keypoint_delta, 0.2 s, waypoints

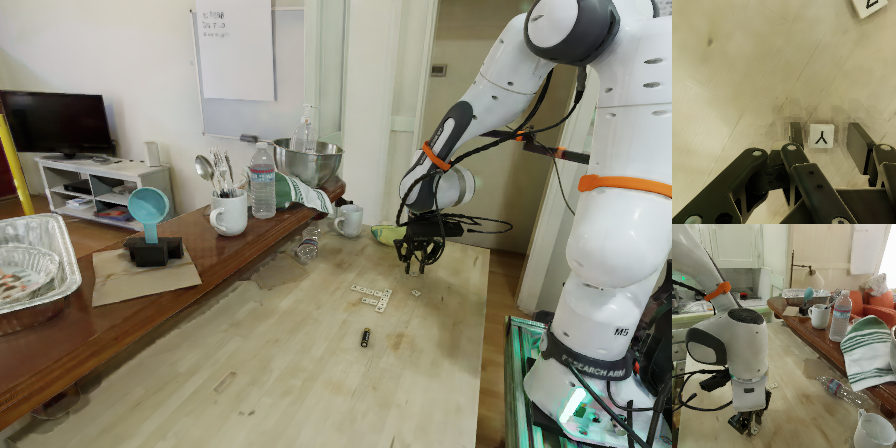R 246 505 891, 1 100 -1, -100 1 -9, 39. Camera 525, 2 39 92, 100 -4 0

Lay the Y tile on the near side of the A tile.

R501506500494501502503500502
